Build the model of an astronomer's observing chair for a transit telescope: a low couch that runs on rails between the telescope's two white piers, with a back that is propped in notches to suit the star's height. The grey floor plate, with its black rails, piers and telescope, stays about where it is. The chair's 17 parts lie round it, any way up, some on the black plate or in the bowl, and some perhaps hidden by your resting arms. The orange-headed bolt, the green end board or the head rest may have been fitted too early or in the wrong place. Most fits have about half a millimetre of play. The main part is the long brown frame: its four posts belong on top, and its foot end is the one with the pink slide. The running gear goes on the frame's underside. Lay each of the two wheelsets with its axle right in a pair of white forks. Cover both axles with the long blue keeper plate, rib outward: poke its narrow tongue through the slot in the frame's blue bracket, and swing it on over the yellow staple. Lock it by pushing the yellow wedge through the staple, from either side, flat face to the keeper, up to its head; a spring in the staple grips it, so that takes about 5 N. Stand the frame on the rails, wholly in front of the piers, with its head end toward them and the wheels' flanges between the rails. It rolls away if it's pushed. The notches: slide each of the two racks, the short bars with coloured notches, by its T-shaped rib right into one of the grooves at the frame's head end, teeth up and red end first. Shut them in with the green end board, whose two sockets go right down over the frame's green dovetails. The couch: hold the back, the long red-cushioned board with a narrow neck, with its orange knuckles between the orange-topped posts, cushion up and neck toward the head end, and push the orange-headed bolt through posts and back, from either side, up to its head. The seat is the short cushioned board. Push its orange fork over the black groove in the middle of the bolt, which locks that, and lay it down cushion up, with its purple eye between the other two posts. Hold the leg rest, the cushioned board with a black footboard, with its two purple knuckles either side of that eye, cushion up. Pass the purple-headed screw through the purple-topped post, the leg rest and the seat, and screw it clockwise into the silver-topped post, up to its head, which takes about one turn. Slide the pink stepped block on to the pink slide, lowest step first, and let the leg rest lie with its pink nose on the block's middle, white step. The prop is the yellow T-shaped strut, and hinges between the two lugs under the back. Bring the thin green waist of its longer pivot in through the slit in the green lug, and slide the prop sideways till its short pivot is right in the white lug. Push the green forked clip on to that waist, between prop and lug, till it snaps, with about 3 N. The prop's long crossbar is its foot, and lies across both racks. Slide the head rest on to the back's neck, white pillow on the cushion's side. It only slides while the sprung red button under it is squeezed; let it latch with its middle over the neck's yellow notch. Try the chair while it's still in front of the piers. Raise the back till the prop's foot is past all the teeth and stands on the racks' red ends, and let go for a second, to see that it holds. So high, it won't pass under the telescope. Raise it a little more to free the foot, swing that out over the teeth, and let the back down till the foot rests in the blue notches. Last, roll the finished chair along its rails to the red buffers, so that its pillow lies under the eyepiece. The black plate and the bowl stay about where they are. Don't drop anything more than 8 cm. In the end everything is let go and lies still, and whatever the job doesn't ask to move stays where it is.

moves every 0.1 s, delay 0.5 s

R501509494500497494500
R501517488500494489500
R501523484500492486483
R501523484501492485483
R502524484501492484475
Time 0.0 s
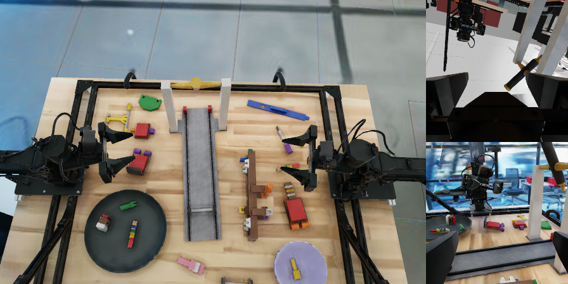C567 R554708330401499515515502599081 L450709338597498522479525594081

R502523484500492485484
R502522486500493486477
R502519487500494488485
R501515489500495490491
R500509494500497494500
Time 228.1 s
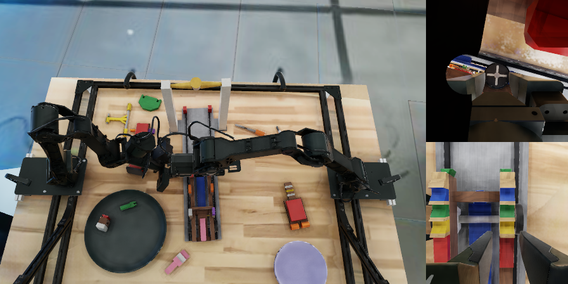C567 R502743332498597526600501506023 L484752334587548490495528596033

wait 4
R500488496
R501476493
R502467496500495501500
R501466500501490503500
R497468500502484504500
R494470499503482505500
R490473494503481505500
R487476490503481505500
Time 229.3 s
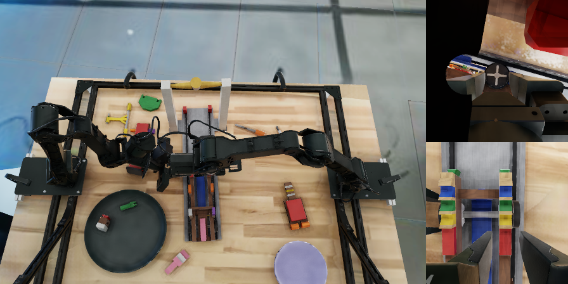C567 R502736330497596526600501507023 L484752334587548490495528596033

R484480485503481505500
R483481481502481506500
R482485477502481506500
R480487474502481506500
R480492472503481505500
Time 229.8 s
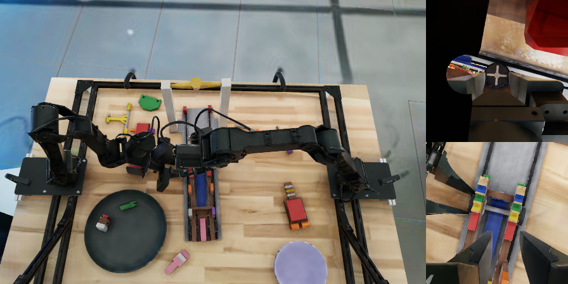C567 R499721328481595526593508537023 L484752334587548490495528596033

R480494470503481505500
R481496468503481505500
R482499467502481505500
R489500480501488504500
R490501479501488504505
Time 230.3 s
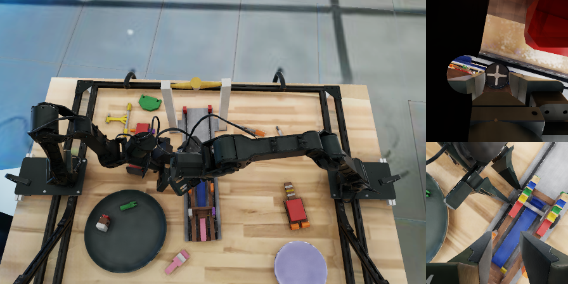C567 R489715317465591521574514565023 L484752334587548490495528596033

R488503473502486504505
R491503477502489503500
R492505477502488503500
R490507473502485504500
R493506479501488503500
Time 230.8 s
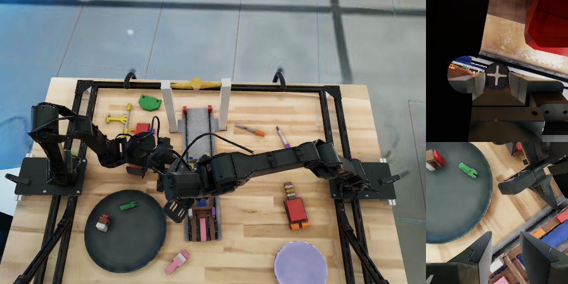C567 R482714304453588512554517583025 L484752334587548490495528596033

R495507477501488503500
R494510473502485505500
R494514465503481506500
R495516467503481505500
R497516470502481505500
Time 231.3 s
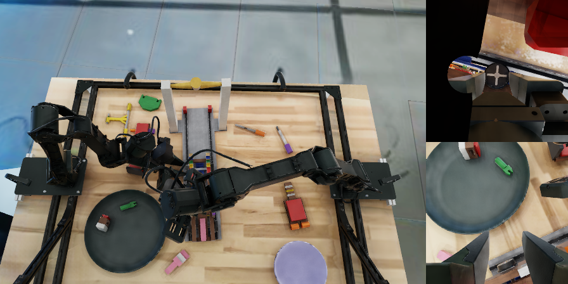C567 R478717290447585502530517594027 L484752334587548490495528596033

R499518471502481505500
R501520473503481505505
R502520474503481506505
R503521478502481506500
R504523480502481505500
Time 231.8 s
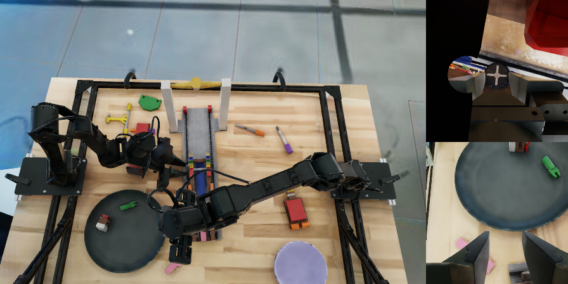C567 R475724276441580489501515599027 L484752334587548490495528596033

R504523484503481505500
R504521486503482505500
R502513492502489503500
R501512495501490503500
R501512497501489503500
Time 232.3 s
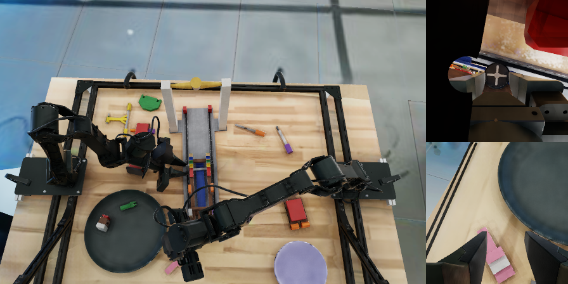C567 R477735265441575472467510594032 L484752334587548490495528596033

R502514497502488503500
R501508497501493502500
R500506499501494502500
R499506501501494502500
R500507500501494502500
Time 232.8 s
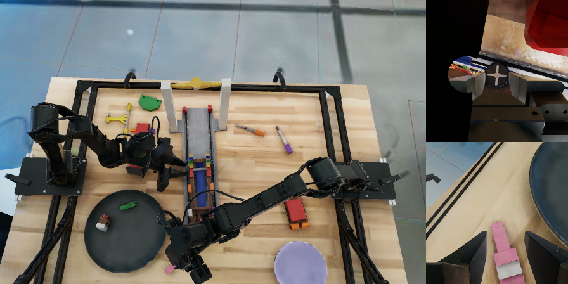C567 R478743260444573460445505584032 L484752334587548490495528596033

R499505500500495502500
R499506501500495501500
R500506500501495501500
R500506501501496501500
R499503500500497501500
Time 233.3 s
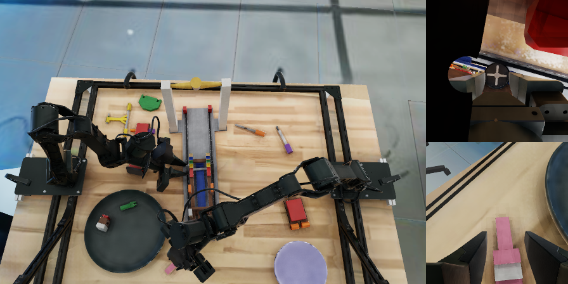C567 R478746260447572455436501577032 L484752334587548490495528596033

hold
hold
hold
hold
hold
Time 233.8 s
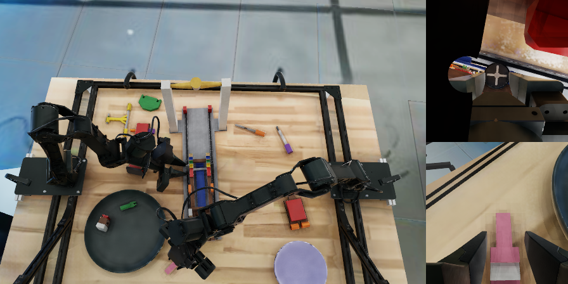C567 R478749260449571451430500572032 L484752334587548490495528596033

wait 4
R496505497
R493508495
R493509494
R496506496
R497504496
R497506497
R496504497
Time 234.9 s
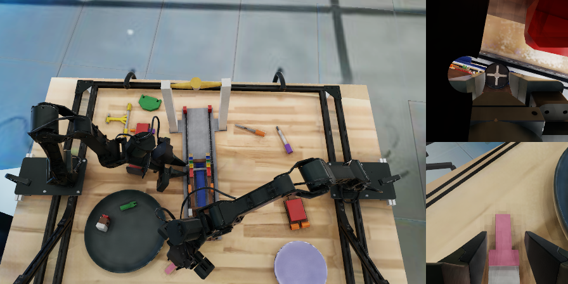C567 R477751259449571451430500571032 L484752334587548490495528596033

R498504497
R497504497
R497505497
R498504498
R498502498
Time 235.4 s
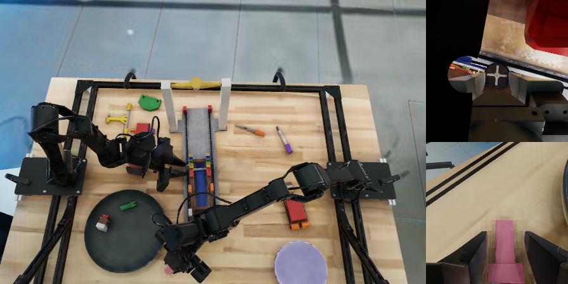C567 R475753257449571451430500571032 L484752334587548490495528596033

R499501500501501500468
R500500500500501500468
R500500500500500500480
R500500500500500500485
R500500500500500500485
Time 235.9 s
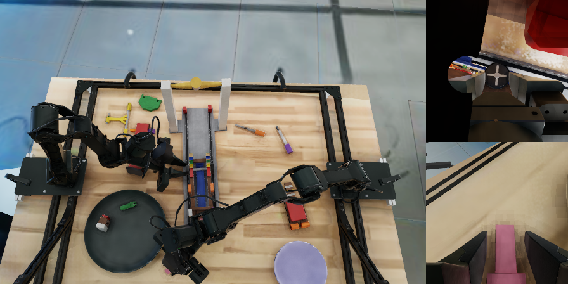C567 R474755256449571451430500571032 L484752334587548490495528596033

R500501500500500500485
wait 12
R501488500
R501476501500499500490
R505469499501490500490
R509469498501483501490
R518473498501479501490
R523475497500480501490
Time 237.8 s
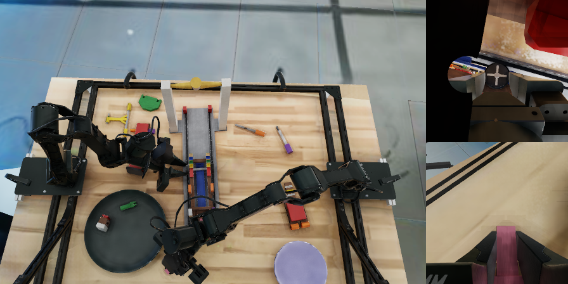C567 R474754256449571451430500572016 L484752334587548490495528596033

R529480495500480500490
R531485493500479500490
R532494493500479500490
R529499495500481500490
R519501497500488500490
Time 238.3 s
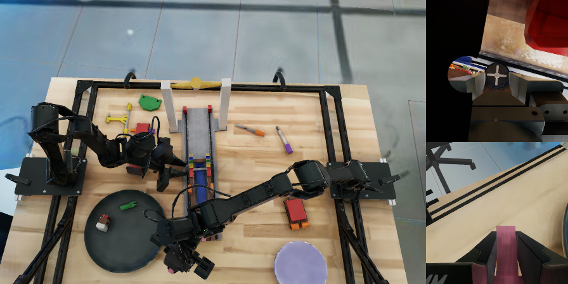C567 R480740256464571440414499552016 L484752334587548490495528596033

R514503499500490501490
R513506499500489501490
R514508500500489500490
R511505499500492500490
R506504501500493500490
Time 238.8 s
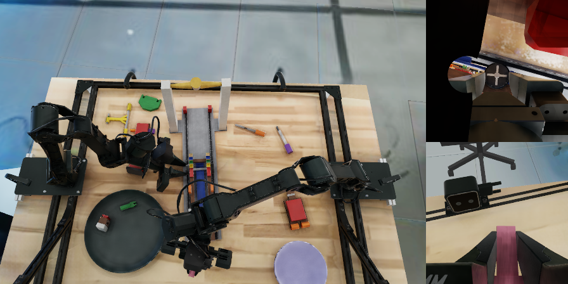C567 R494737254485571431402500522016 L484752334587548490495528596033

R504505503501493500490
R502504504500493500490
R503503502500494500490
R502503502500495501490
R502503502500495501490
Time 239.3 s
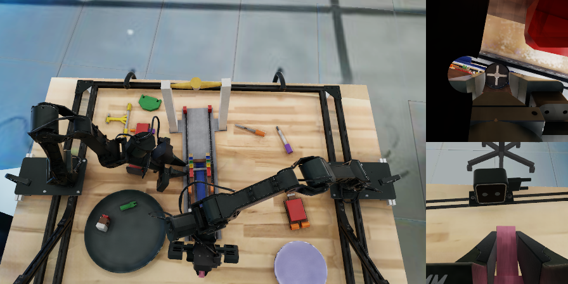C567 R499740254495571430400500507016 L484752334587548490495528596033

R502503502500495501490
R502502500500496500490
hold
hold
hold
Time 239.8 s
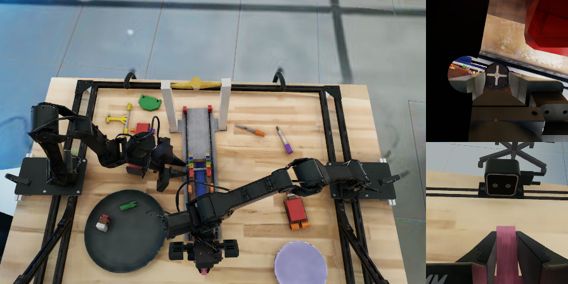C567 R500742255502571430400500497016 L484752334587548490495528596033

hold
hold
hold
hold
hold
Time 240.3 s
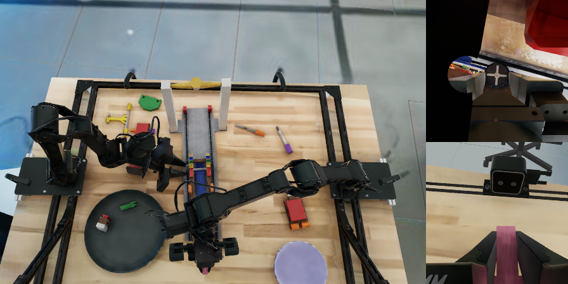C567 R501742256505571430400500493016 L484752334587548490495528596033

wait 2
R500500504500501500505
R500499507
R501500506
R501500502
hold
R499500503
R499501505
R500501504
R501501502
hold
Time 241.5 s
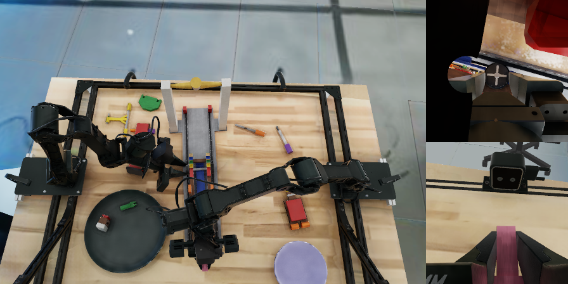C567 R501742258504571430400500494016 L484752334587548490495528596033

R499501500
hold
R500502500
R500503501
R500501502
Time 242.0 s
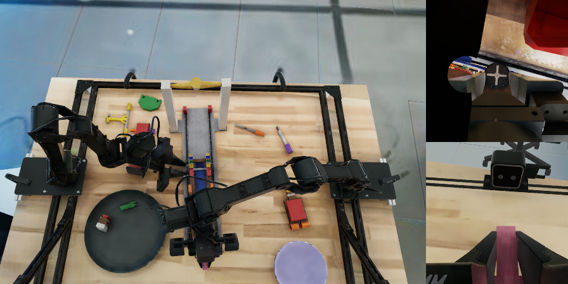C567 R501742259504571430400500494016 L484752334587548490495528596033

R500501505
R500500505
R499501503
hold
hold
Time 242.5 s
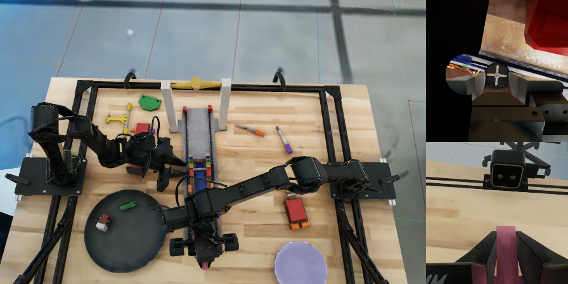C567 R501742259504571429400500494016 L484752334587548490495528596033

hold
R500501502500500499507
hold
R499500506
R499501511
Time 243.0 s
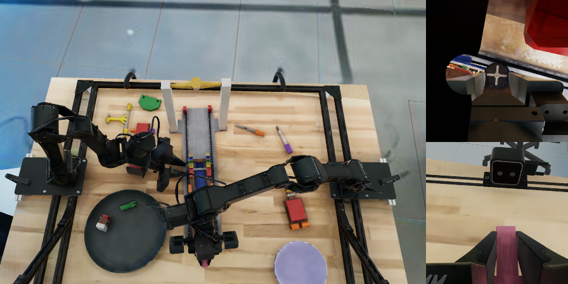C567 R501742260504571429400500494016 L484752334587548490495528596033

R499501514
R499500513
R500500508
R500500506
R499500508
R500501508
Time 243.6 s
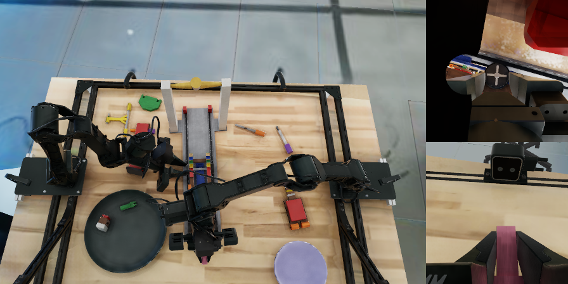C567 R501742263505571429400501494016 L484752334587548490495528596033

R499501507
R500500505
R500500505
R500501505
R500501504
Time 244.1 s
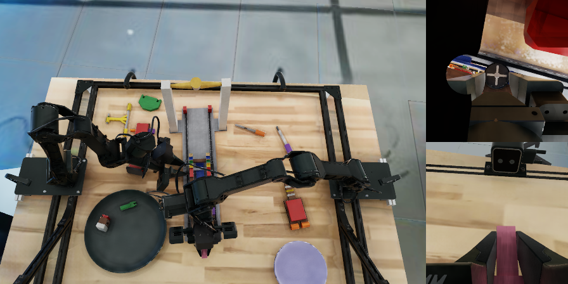C567 R500742267505570429400501494016 L484752334587548490495528596033

hold
hold
hold
hold
hold
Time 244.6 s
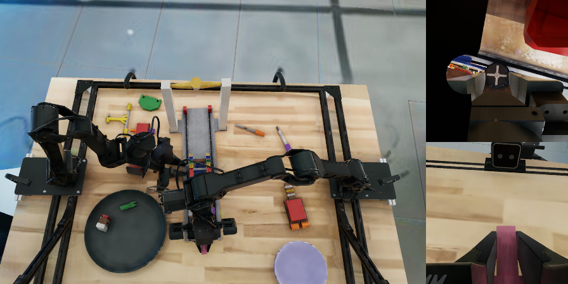C567 R500742270505570429400501494016 L484752334587548490495528596033

hold
R500500500501500500514
R500500501501500500512
R500500500500500500508
hold
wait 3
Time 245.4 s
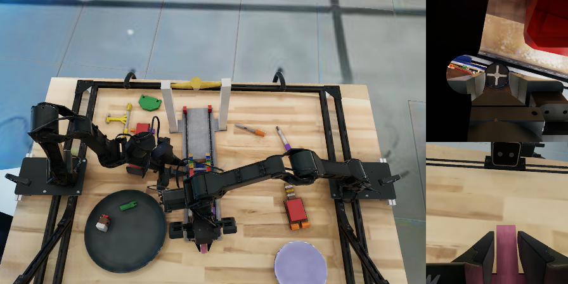C567 R500743270505571430400501494027 L484752334587548490495528596033

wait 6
L500500500500500500520
L500500500500500500520
L500500500500500500518
hold
hold
hold
hold
hold
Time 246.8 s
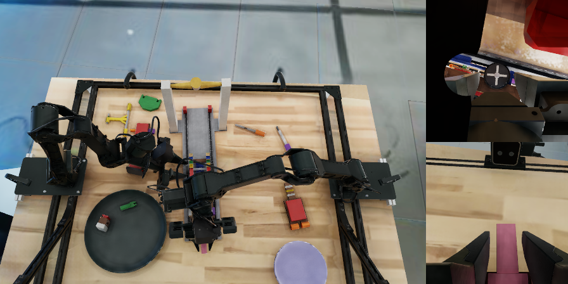C567 R500743270505571430400501494027 L484752334587548490495528596052

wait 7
R500496504 L495498500
R500492509 L490495501
R499489511 L487493501
R499489510 L486493501
R499491508 L490494501
R500493507499503501500 L490496504501501502500
R499491506498505501500 L489497506502502505500
R499491506498506501500 L487497507502502506500
